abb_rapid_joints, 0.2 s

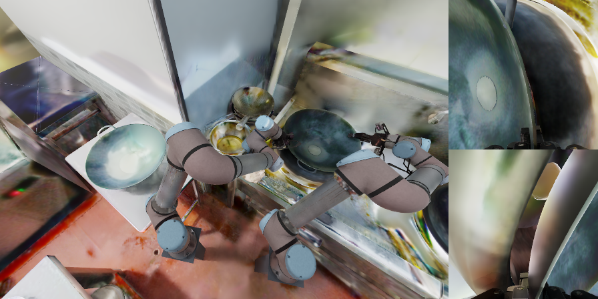R joints 39 -44 61 -88 -35 -65, 727 -610 166, 53 66 -53, -28 73 62, 13. L joints 46 -60 95 -164 -103 -66, 601 -230 162, 28 -58 -76, -21 74 -64, 7. Camera -82 24 1027, 55 10 -83, 18 -98 0
T_ROB_R: MoveAbsJ [38.6,-43.6,61.0,-87.8,-34.7,-64.8], vmax, fine, tool0;
T_ROB_R: g_MoveTo 13.0;
T_ROB_L: MoveAbsJ [45.6,-59.8,95.4,-163.8,-103.0,-66.4], vmax, fine, tool0;
T_ROB_L: g_MoveTo 6.7;

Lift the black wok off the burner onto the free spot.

T_ROB_R: MoveAbsJ [38.5,-43.9,60.9,-87.0,-34.8,-65.3], vmax, fine, tool0;
T_ROB_R: g_MoveTo 12.7;
T_ROB_L: MoveAbsJ [45.4,-59.5,95.2,-164.2,-103.1,-66.5], vmax, fine, tool0;
T_ROB_L: g_MoveTo 0.0;
